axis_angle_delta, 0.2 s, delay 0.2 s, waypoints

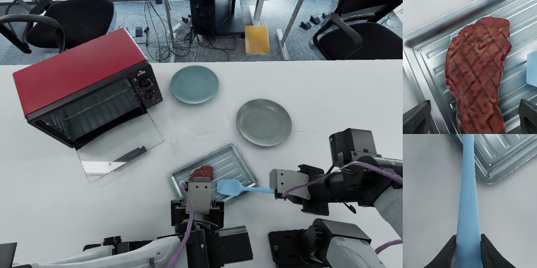R 123 -190 69, 11 37 -92, 98 -20 3, 16. L 122 40 42, 63 -2 -78, -8 -100 -3, 74. Camera 53 20 591, 44 0 -90, -6 -100 -3

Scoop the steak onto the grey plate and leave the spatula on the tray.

right position: 0.0 0.4 -1.0; rotation: 0.97 -0.17 0.19 2.6; gripper: 0.0
left position: -0.4 -0.3 -1.9; rotation: -0.40 0.86 -0.31 3.6; gripper: 6.3
